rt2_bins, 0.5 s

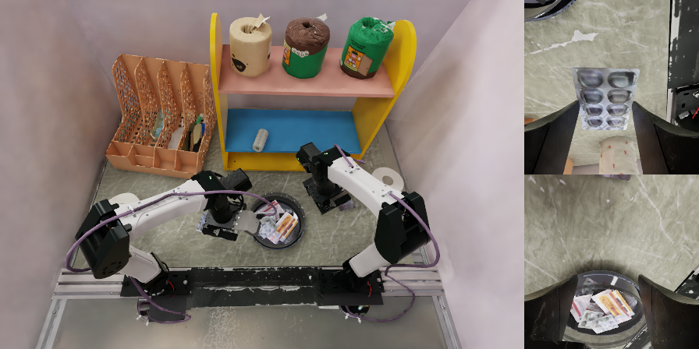R 235 -208 99, 11 -32 -94, -92 -38 3, 74. L 153 115 100, -6 -16 -99, -96 28 1, 63. Camera -175 24 944, 52 -5 -85, -2 -100 4

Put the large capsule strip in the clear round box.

0 145 79 104 114 121 107 31 135 81 129 129 128 136 108
